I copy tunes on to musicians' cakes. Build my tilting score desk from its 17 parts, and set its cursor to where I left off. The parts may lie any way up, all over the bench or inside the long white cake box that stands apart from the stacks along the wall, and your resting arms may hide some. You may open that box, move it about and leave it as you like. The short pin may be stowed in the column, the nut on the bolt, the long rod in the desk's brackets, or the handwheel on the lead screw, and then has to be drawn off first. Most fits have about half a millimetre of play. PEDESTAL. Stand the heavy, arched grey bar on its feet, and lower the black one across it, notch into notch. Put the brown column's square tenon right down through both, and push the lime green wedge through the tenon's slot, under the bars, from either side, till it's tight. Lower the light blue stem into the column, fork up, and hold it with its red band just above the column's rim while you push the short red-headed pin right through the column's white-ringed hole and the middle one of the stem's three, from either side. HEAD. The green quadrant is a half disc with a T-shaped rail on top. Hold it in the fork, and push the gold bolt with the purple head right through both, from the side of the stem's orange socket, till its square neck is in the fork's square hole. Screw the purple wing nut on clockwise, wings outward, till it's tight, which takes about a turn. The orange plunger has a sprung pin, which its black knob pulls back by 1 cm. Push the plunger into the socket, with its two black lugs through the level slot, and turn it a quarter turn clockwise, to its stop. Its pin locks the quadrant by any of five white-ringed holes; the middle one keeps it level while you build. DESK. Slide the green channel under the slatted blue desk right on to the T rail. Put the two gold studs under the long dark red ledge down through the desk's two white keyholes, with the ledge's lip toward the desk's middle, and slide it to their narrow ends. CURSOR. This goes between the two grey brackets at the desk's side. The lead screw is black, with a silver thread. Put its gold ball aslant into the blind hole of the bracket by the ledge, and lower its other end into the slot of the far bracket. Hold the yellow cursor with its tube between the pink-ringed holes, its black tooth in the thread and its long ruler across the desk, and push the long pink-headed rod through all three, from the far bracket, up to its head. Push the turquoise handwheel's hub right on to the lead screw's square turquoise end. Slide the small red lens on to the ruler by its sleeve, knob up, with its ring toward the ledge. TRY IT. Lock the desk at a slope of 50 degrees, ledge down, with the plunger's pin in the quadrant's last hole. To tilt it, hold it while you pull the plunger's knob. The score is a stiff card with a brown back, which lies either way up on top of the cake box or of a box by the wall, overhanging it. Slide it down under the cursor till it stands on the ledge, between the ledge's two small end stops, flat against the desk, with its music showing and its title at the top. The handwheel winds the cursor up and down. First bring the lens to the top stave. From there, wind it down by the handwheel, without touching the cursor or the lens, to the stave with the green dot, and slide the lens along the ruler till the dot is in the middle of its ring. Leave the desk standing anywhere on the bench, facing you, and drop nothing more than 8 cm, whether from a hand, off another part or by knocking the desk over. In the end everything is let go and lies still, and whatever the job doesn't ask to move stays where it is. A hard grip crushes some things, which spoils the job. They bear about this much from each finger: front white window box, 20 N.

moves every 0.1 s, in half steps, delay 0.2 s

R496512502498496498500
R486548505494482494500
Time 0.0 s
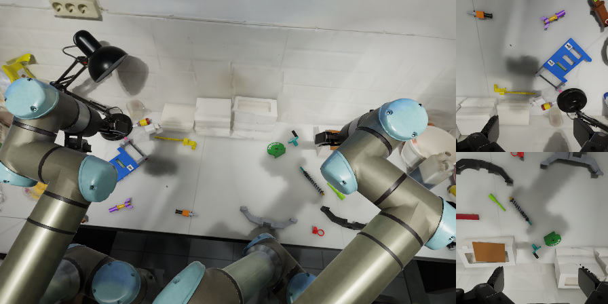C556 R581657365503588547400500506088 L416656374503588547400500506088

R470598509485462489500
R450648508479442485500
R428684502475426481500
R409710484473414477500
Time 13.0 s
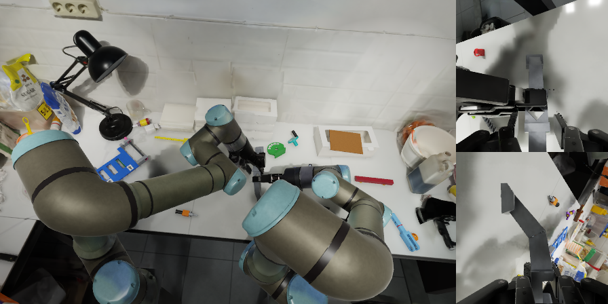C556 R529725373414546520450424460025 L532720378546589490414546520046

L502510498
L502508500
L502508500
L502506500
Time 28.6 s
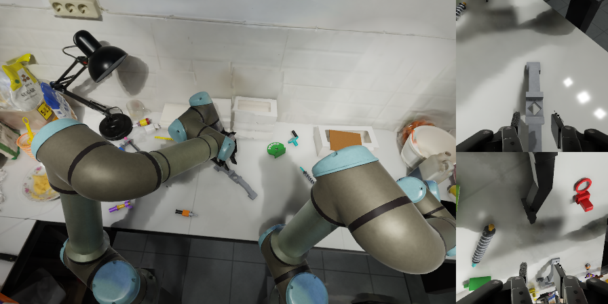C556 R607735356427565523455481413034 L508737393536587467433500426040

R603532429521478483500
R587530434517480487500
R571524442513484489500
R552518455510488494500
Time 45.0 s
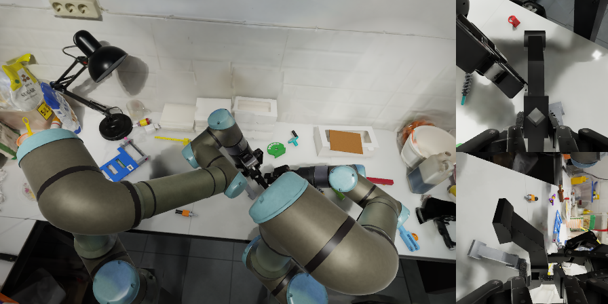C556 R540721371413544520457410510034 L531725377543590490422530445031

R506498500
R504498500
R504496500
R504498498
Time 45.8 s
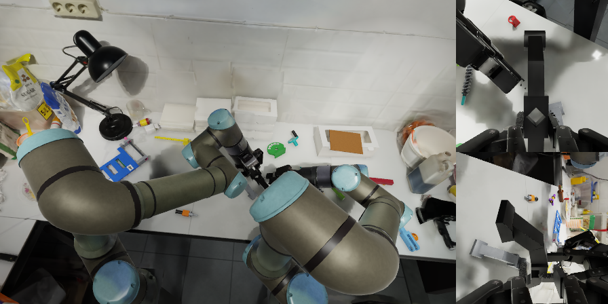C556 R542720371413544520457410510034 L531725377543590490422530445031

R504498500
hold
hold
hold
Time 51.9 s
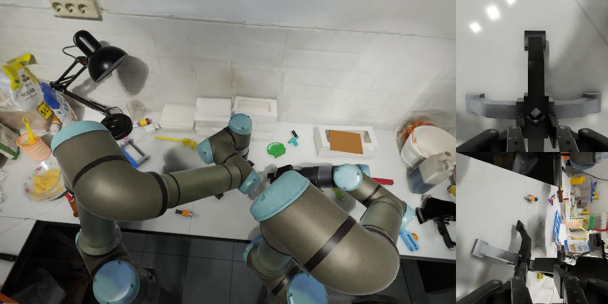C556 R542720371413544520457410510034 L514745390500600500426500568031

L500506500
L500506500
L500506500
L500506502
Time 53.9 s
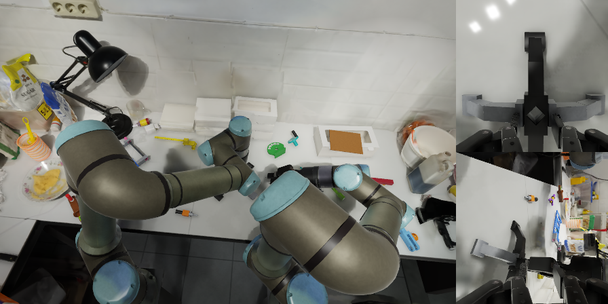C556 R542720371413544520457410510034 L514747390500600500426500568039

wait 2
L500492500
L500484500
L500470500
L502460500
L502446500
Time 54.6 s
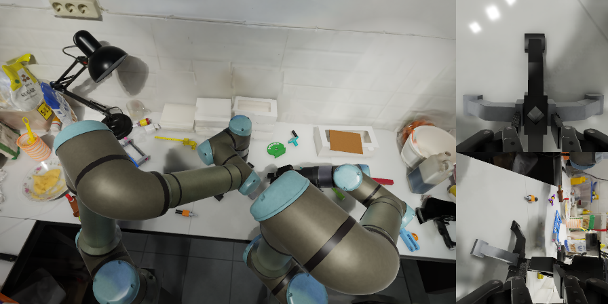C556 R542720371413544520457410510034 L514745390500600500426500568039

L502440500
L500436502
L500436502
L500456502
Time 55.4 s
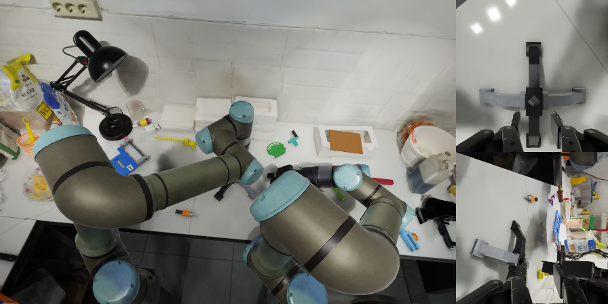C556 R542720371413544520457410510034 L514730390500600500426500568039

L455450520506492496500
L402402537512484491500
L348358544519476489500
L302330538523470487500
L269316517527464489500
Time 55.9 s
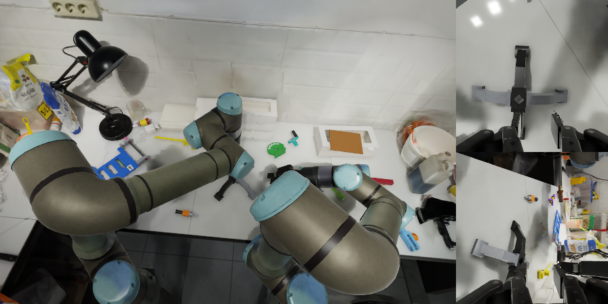C556 R542720371413544520457410510034 L499715395504600507421499561039

L247316489529462489500
L244328457534460490500
L254348428532460492500
L279374411530462495500
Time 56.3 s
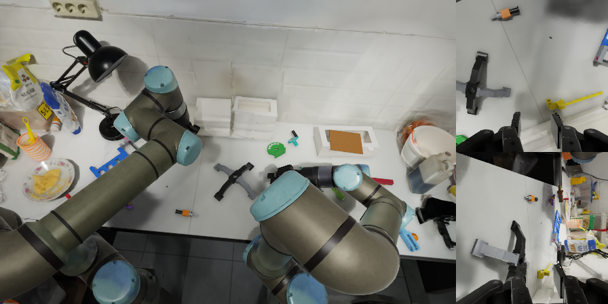C556 R542720371413544520457410510034 L455681395507596527408496540039

L319404405526468497500
L366434417520476497500
L417462442512486499500
L465484474504494500500
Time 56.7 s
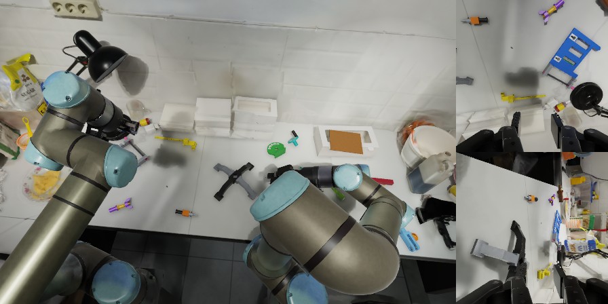C556 R542720371413544520457410510034 L419662378502590544402494519039

L492496494
hold
hold
hold
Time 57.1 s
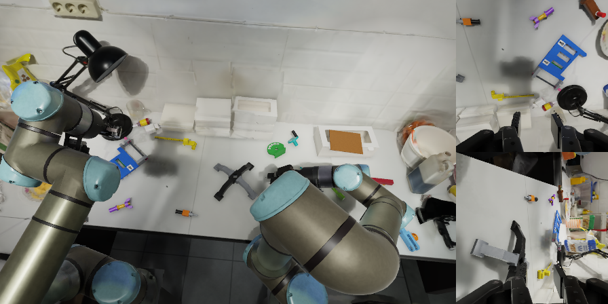C556 R542720371413544520457410510034 L415660375501589546401493516039

L498504502498498500500
L487518513492494500500
L469538524482488503500
L450558537472480503500
L432578541464474502500
L412600544458468498500
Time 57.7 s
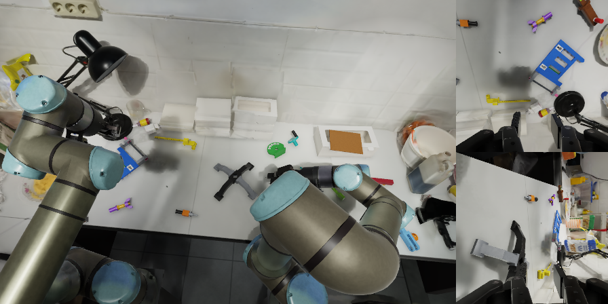C556 R542720371413544520457410510034 L410665379497593537401493510039

L394618541454466496500
L377636532450462492500
L363650517447458489500
L356660497447456485500
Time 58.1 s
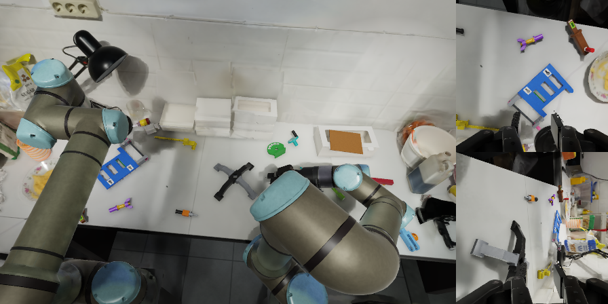C556 R542720371413544520457410510034 L392686387494599508401495490039

L353666479447456481500
L358668461451456476500
L367664445455456474500
L384654432461460476500
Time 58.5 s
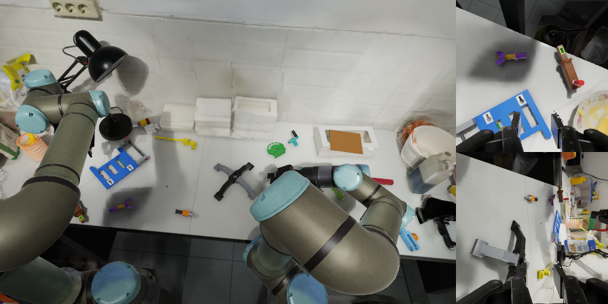C556 R542720371413544520457410510034 L365716384508596475407498463039

L402636429467464478500
L425614434473470479500
L447586447479478483500
L470554465488486491500
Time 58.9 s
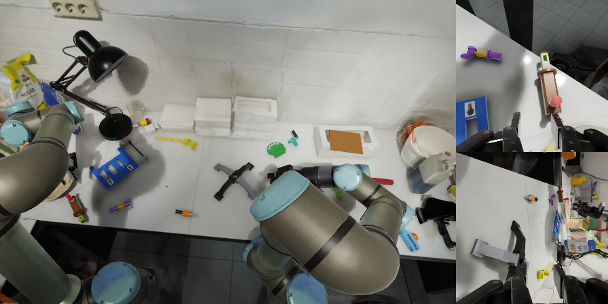C556 R542720371413544520457410510034 L346742372530586459418501442039

L487524485496494496500
L496506496
hold
hold
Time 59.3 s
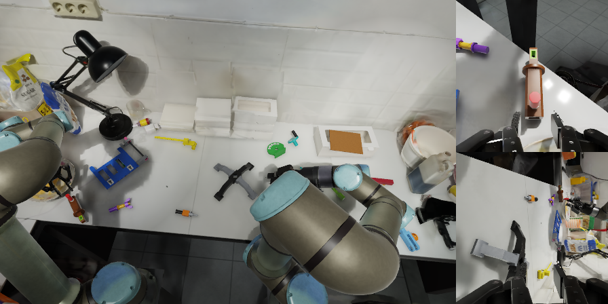C556 R542720371413544520457410510034 L342748368536583457422501437039

hold
L508504492
L515508483
L521510477
L517508481498500500500
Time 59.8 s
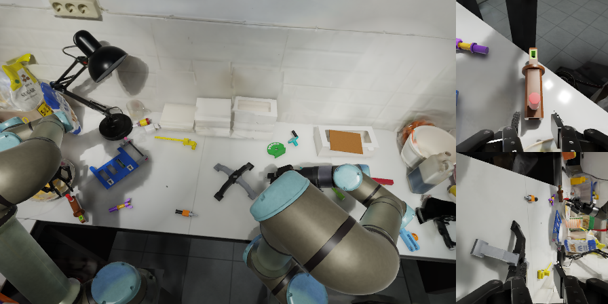C556 R542720371413544520457410510034 L343749366536582456422501437039

L517508481
L517508481
L521510477
L517508483
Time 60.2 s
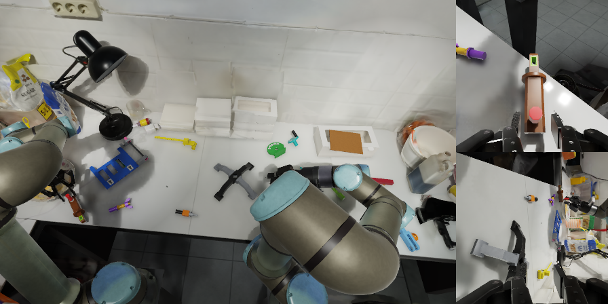C556 R542720371413544520457410510034 L347751362537582455422501437039

L513514485
L511520487
L509520490
L510516492
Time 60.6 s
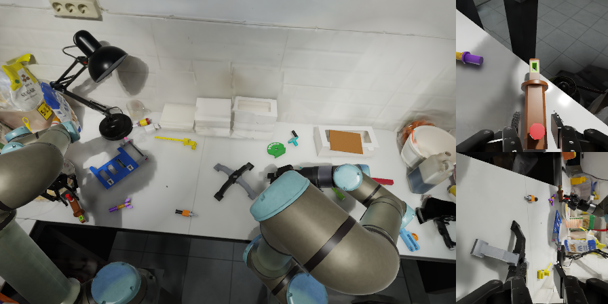C556 R542720371413544520457410510034 L349754359537582455422501437039

L508514494
L508512494
L506510496
L504508496
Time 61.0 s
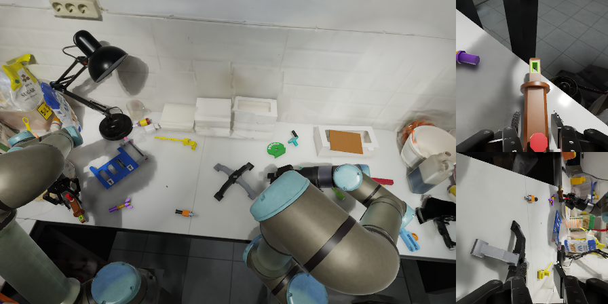C556 R542720371413544520457410510034 L351757357536582456422501437039

L502506498
hold
hold
L502500500500500500460
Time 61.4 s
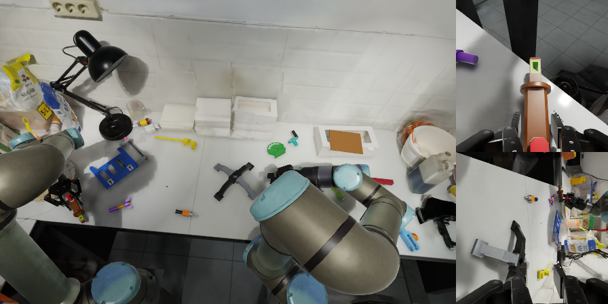C556 R542720371413544520457410510034 L351758357536582456422501437039

L502500500500500500460
L500500500500500500462
L500500500500500500471
L500500500500500500471
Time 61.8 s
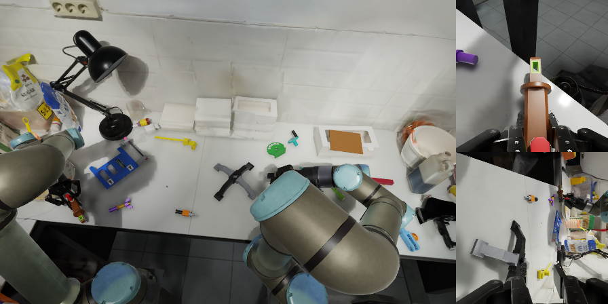C556 R542720371413544520457410510034 L351758357536582456422501437029

L500500500500500500471
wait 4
L500490500
L500482500
L500460500
L498444502
L498434502
L498436502
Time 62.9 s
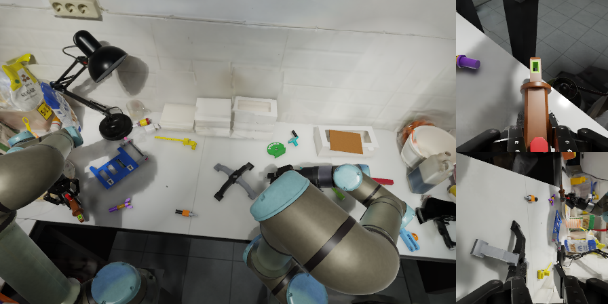C556 R542720371413544520457410510034 L351752357537582455422501437029

L500460500
L498482500
L500498500
hold
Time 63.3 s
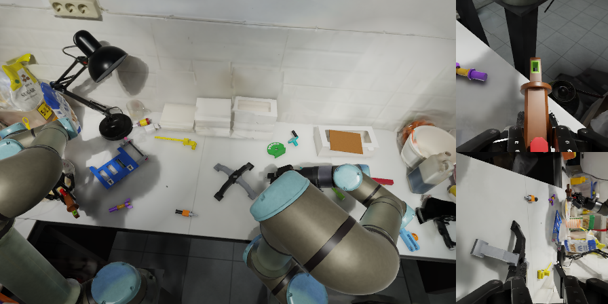C556 R542720371413544520457410510034 L351744357537582455422501437029

L511496511504504502490
L544490542514512501490
L594482581530526501490
L650470613546538498490
L694458623558548495490
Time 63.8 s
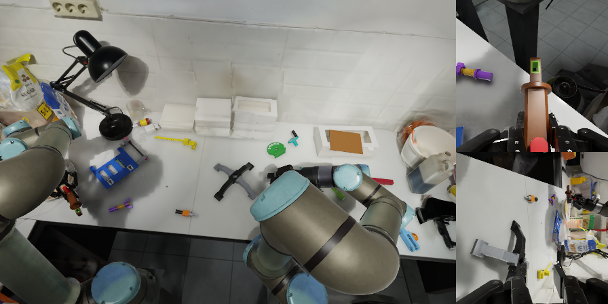C556 R542720371413544520457410510034 L358743364533585460418505443029

L730446613564554489490
L755436587565560483490
L761428555565564479490
L747426520559562477490
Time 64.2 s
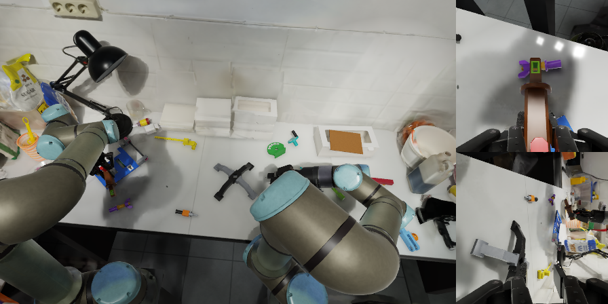C556 R542720371413544520457410510034 L398734384529594485406526479029

L714432493551556477490
L665446478537544480490
L601466479523528487490
L544484490510512494490
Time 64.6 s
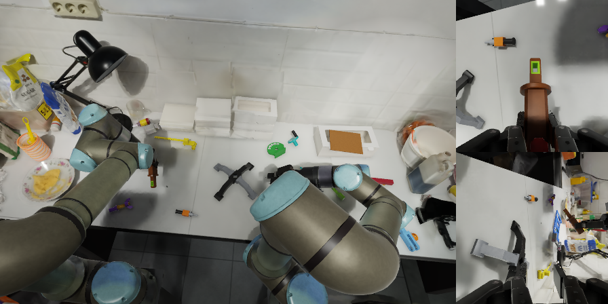C556 R542720371413544520457410510034 L439722385541591505411539525029

L510496498
hold
hold
hold
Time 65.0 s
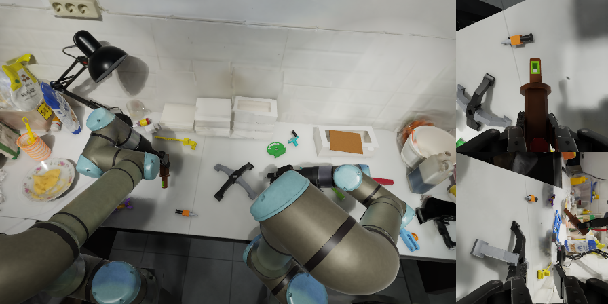C556 R542720371413544520457410510034 L445720384544590506414540531029

L506500504502502498490
L525502517508510496490
L552504531516520491490
L580506544523530487490
L605504549531538482490
L625504548537544478490
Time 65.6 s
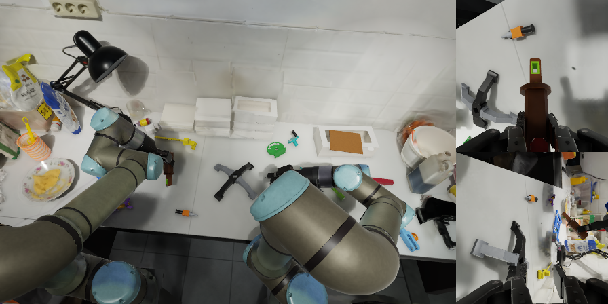C556 R542720371413544520457410510034 L452720389549587509420541543029

L638502541543550476490
L646502529545554474490
L649502513547556474490
L644502497547554474490
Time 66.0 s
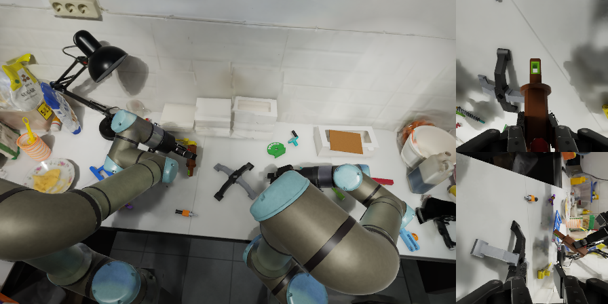C556 R542720371413544520457410510034 L477721397565575513444536575029

L635500483547552474490
L619502472543548476490
L602504465539542478490
L582502464533534482490
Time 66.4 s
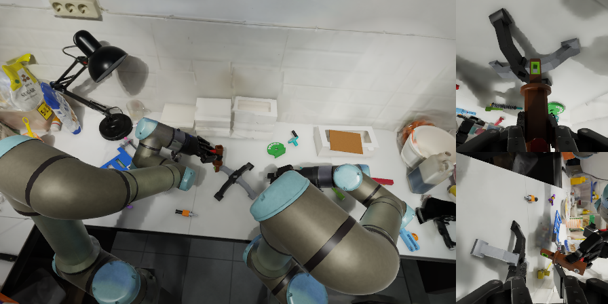C556 R542720371413544520457410510034 L502721395580559508478516596029

L561502469525526485490
L535502478514516491490
L515502489506508496490
L506500498
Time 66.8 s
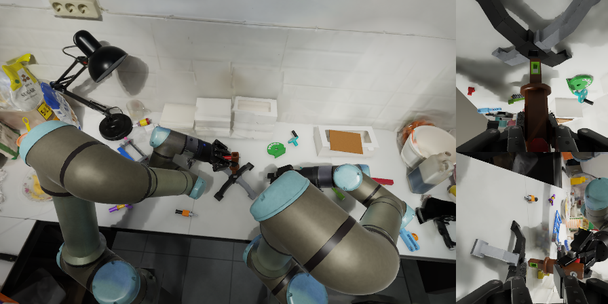C556 R542720371413544520457410510034 L514721389587550503497501600029

hold
hold
hold
hold
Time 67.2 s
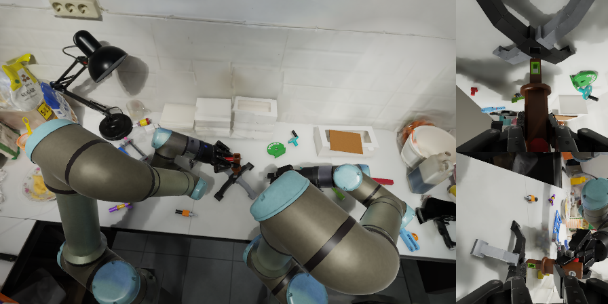C556 R542720371413544520457410510034 L515721389587550502498500600029

L500502500
hold
L500504500
L500506500
L500508500
L498506500
L498506500
L498506500
L500506500
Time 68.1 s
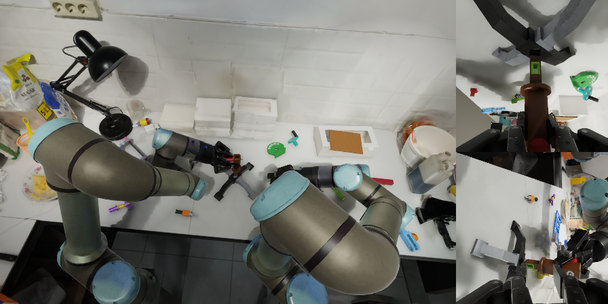C556 R542720371413544520457410510034 L515722389587550502498500600029

L498506500500498502490
L498506498
L498506498
L500504500
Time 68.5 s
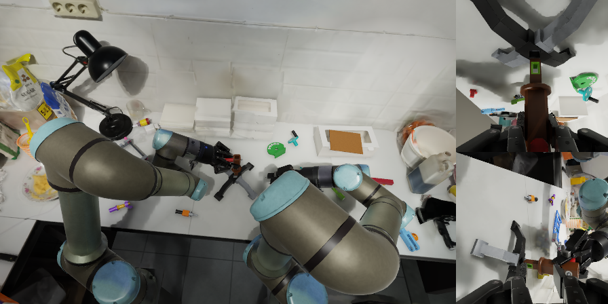C556 R542720371413544520457410510034 L514723389586550503497500600029

L500506500
L500508500
L500506500
L498508500
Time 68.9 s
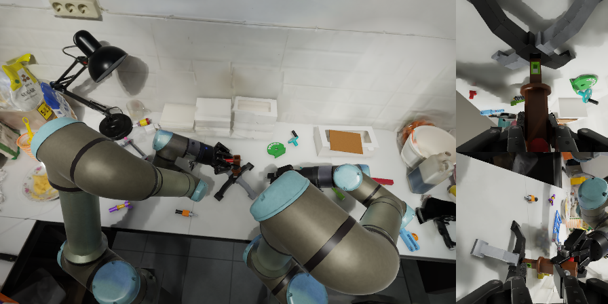C556 R542720371413544520457410510034 L515724389586550503497500600029

L498506500
L498506500
L500506500
L500506500
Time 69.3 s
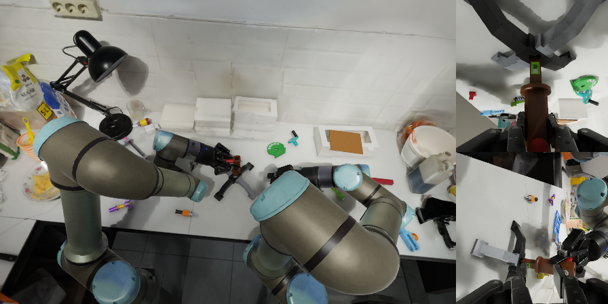C556 R542720371413544520457410510034 L515725389586550503497500600029

L498506500
L498506500
L498508500
L500508500
